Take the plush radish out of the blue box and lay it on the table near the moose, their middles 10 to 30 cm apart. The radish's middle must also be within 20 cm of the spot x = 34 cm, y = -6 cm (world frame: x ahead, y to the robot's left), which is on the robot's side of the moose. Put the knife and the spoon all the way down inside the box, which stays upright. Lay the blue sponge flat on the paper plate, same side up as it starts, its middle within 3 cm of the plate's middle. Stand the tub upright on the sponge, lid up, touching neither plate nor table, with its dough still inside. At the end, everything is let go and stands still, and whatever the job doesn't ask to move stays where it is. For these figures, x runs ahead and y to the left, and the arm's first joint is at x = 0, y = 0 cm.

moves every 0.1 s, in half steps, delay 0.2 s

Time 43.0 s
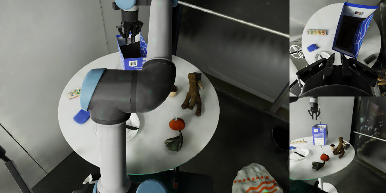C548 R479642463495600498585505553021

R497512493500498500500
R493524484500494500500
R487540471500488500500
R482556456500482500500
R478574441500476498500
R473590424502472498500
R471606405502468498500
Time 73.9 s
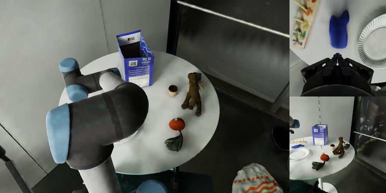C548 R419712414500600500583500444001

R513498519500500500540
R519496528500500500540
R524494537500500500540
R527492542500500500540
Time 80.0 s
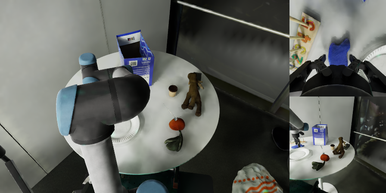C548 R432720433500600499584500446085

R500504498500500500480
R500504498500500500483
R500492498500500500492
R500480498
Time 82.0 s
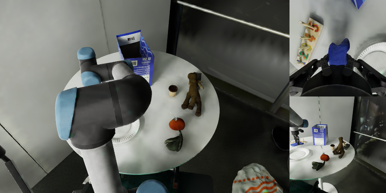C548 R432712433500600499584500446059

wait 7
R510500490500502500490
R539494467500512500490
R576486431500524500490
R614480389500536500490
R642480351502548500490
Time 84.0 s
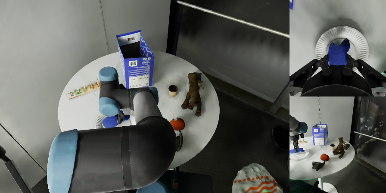C548 R463712397500600499558499419059

R503500494
hold
hold
hold
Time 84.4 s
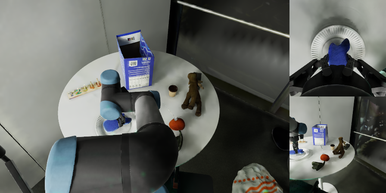C548 R464712395500600499557499418059

R500504500
R500512502
R500518502
R498522502502498500490
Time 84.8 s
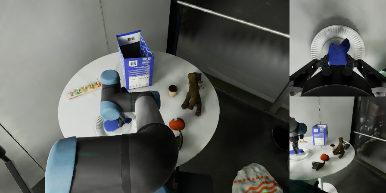C548 R464712395500600500556500417059

R498530502
R498534502
R498534502
R498532502
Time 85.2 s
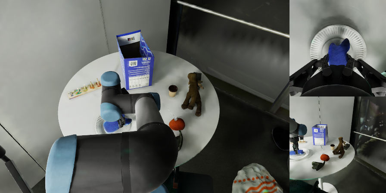C548 R464715396500600501556501417059

R498528500
R498522500
R498516500498498500526
R498512500498498500526
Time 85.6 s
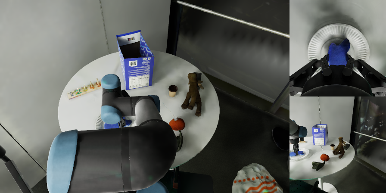C548 R464718396500600501556501417059

R498508500498498500526
R498506500498498500526
R498504500498498500526
R498504500500500500511
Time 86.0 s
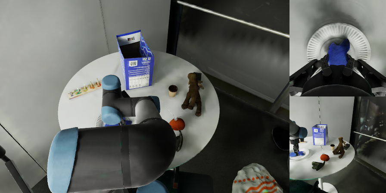C548 R464719396500600501557500417074

R498490500
R498478500
R498466500
R500456502
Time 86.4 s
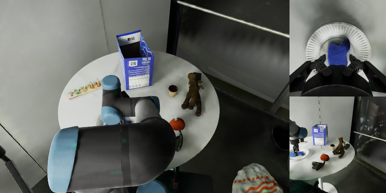C548 R464719396500600500557500418085

R500450502
R500446502
R500456502
R500468502
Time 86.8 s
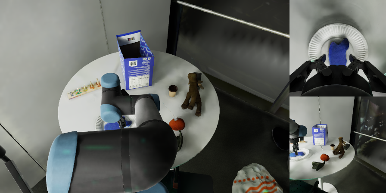C548 R463715395500600500557500418085

R500478502
R500486502
R500490502
R500490502
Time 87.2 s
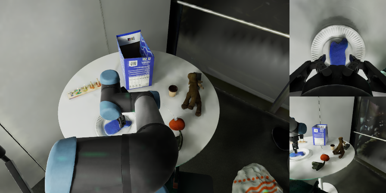C548 R463712395500600500557500418085

R500492502
R500494502
hold
hold
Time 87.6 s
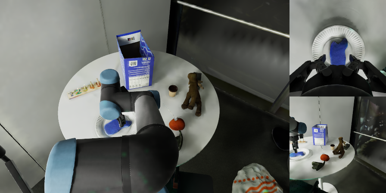C548 R463711396500600500557500418085

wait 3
R510492512500502500500
R536462545501510496500
R579420590501520492500
R630374632505532487500
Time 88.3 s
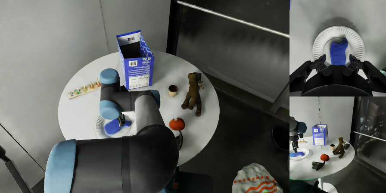C548 R464710397500600501556501417085

R678332659505542483500
R653358628505536487500
R677342622503540484500
R684338605503540484500
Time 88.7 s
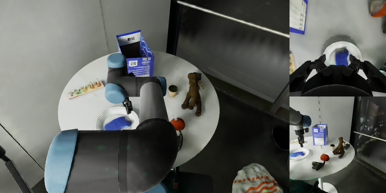C548 R479694412506600503545500411085

R646374578502532488500
R645378564502532488500
R616404544502524490500
R584434530499518494500
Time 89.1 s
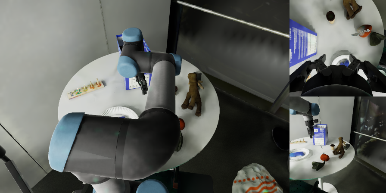C548 R498677424512599503531499405085

R554460518499512496500
R531480510498506498500
R517494505
R510500502
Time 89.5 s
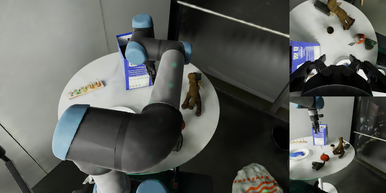C548 R507668427515599503525499403085

R508502501
R504504501
R502502500
R502502500
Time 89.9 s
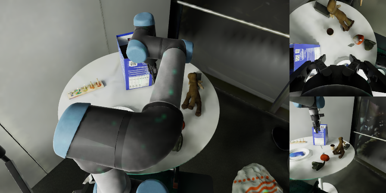C548 R508668428515599502524498403085

hold
R517518517500504498500
R559566556503514494500
R616630601504528489500
R665690628505540485500
R643666608505534487500
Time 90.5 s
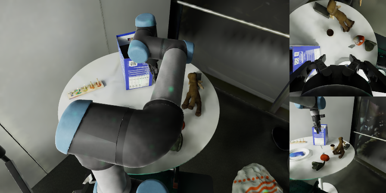C548 R512672432516599502521498402085

R651682597505536487500
R625654570502530488500
R591614545501522492500
R558576527501514494500
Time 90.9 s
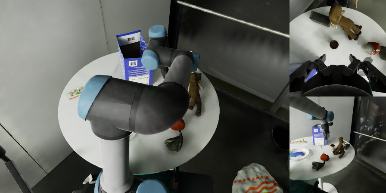C548 R531693445522597501506499400085

R532544512500508498500
R513522505
R506512501
R500506498
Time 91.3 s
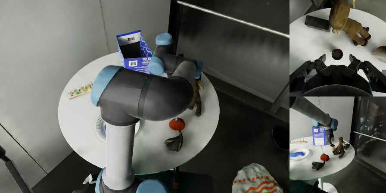C548 R538702449524597500500500400085

R498504498
hold
hold
hold
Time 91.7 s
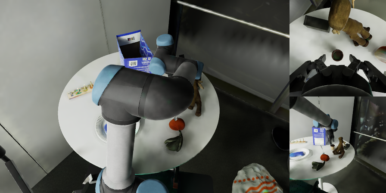C548 R538703449524597500500500400085

hold
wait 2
R500510502500500498490
R500522502500498498490
R500532502500498498490
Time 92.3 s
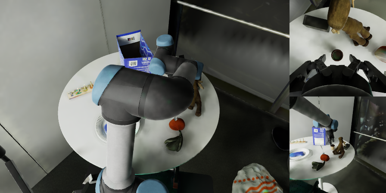C548 R538703449524597500500500400085

R500542502
R500548502
R500550502
R500552502
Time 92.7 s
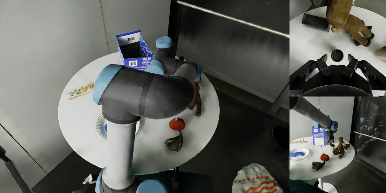C548 R538707449525597500500500400075

R500552502
R500540500
R500538500
R500536500
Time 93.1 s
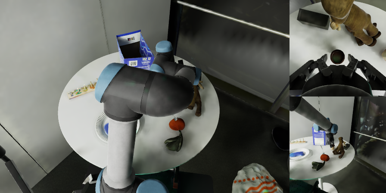C548 R538712449525597500500500400075

R500534502
R500532502
R500526502
R498522500
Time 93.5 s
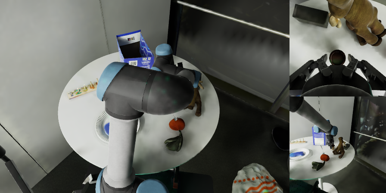C548 R538716449525597500500500400075

R498516500500500500460
R498512500500500500460
R498508500500500500460
R500506500
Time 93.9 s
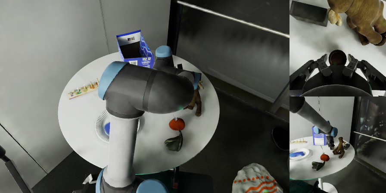C548 R538718449525597500500500400075

R500504500500500500460
R500504500500500500460
R500502500500500500460
R498502500498500500460
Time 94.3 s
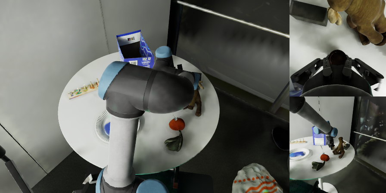C548 R538718449525597500500500400041

R498492500498500500460
R498480500
R500468500
R500458502
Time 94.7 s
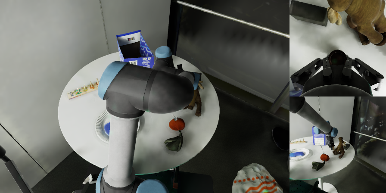C548 R538718449525597500500500400041

R502448502
R502444502
R502452502
R501462504
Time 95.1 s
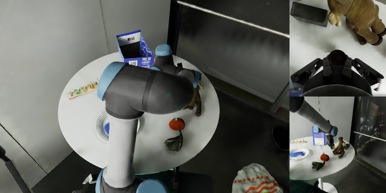C548 R538715449525597499500499400041

R501472504
R501480504
R501484504
R501484504
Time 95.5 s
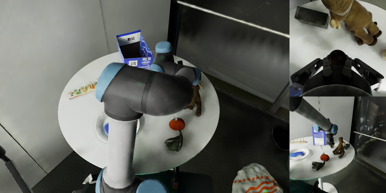C548 R538712449524597499500499400041

R502486502
R502490502
R502494502
hold
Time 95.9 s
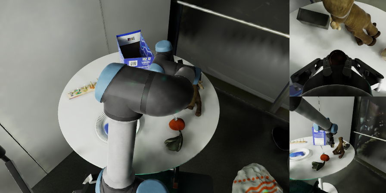C548 R538710449525597499500499400041

hold
hold
hold
hold
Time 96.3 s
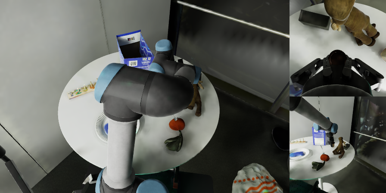C548 R538710449525597500500500400041

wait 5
R494504497
R479502492500504502490
R456500486502510502490
R427498476501516504490
R397496465503524507490
R370494454503530507490
R347492439503536507490
R329490423503542507490
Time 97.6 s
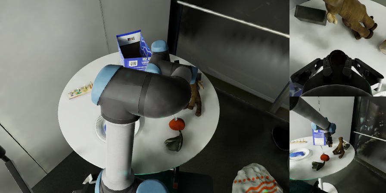C548 R529710447523597499493500400041

R318490409501546506490
R312490394501550506490
R310490381499552504490
R315492370497554504490
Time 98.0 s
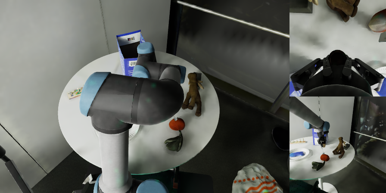C548 R508709438520598495475501403041

R322492361498554502490
R334494355496554499490
R349494352496552497490
R364496355497548495490
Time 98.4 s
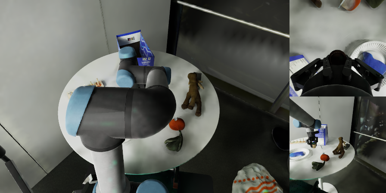C548 R486709423517598490455499411041

R382496360497544495490
R400496372497540493490
R419498387497536493490
R438498407497528493490
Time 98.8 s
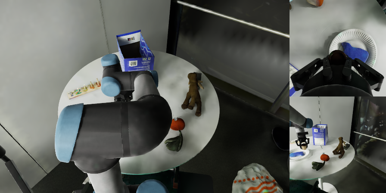C548 R470709406517598486438499422041

R456498431499522496490
R472498454498514498490
R485498471500508500490
R491498484
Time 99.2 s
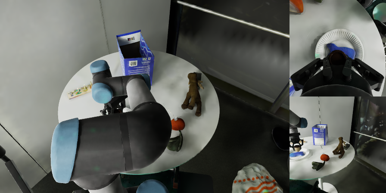C548 R463708396517597483429500429041

R496498491
R497498493
R499498496
R499498496
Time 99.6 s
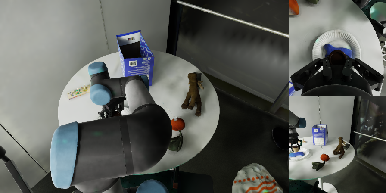C548 R462708394517597482428500430041

hold
hold
hold
hold
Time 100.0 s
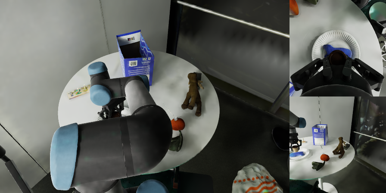C548 R462708394517597482428500430041

R500506500
R500514500
R500520500498500498490
R500524500
R500530500
R498534500
R498534500
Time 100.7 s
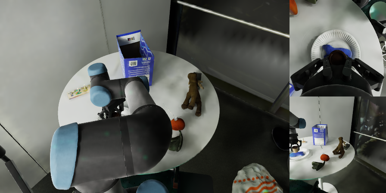C548 R462710393517597482428500430040

R498532500
R500528500
R500522500
R502516500
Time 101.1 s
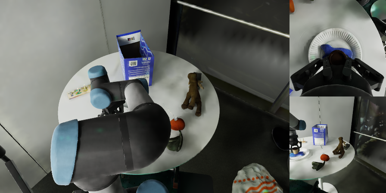C548 R462713393517597482428500431041

R502512500
R502508500500500500540
R502506502500500500540
R502506502500500500540
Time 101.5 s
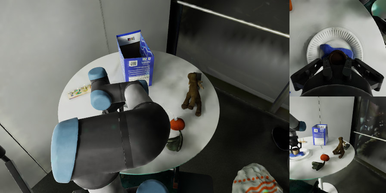C548 R462715393517597482428500431041

R502504502500500500540
R502504502500500500540
R502502500498500500528
R500488500498500500513
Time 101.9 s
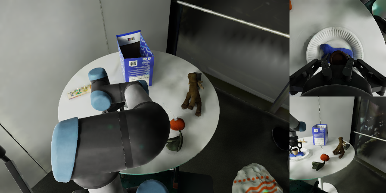C548 R462715393517597482428500430071

R500476500
R500464500
R500454502
R500448502
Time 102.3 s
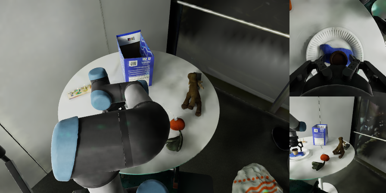C548 R462715393518597481428499430085

R499444504
R499442504
R499442504
R500442502
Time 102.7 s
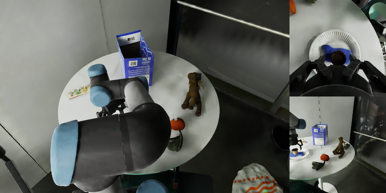C548 R462710393518596481428499430085

R500442502
R500442502
R500442502
R500442502
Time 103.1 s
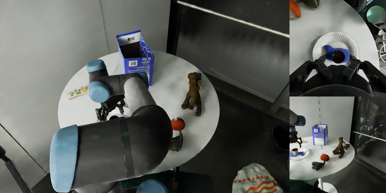C548 R462704393518596481428499430085

R500440502
R500452502
R500464502
R500476502
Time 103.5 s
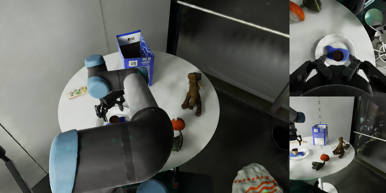C548 R462698393518596481428499430085

R500484502
R500488502
R500494500
hold
